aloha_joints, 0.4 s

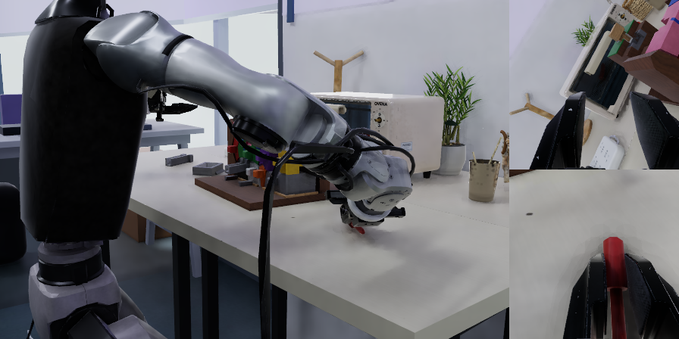R joints -47 -65 68 37 60 -21 50, 322 -184 17, 41 76 -50, 88 -48 0, 14. L joints -34 91 -74 40 -21 -80 26, 295 276 176, 82 -57 2, -29 -44 -85, 33. Camera -232 -733 236, 55 81 -19, 83 -56 0
[-0.586, 1.591, -1.296, 0.702, -0.364, -1.403, 0.462, 0.40, -0.828, -1.137, 1.188, 0.639, 1.050, -0.361, 0.872, 0.17]

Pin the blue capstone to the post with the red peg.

[-0.609, 1.629, -1.413, 0.470, -0.542, -1.430, 0.311, 0.41, -0.987, -1.325, 1.205, 0.349, 0.992, -0.175, 0.910, 0.00]
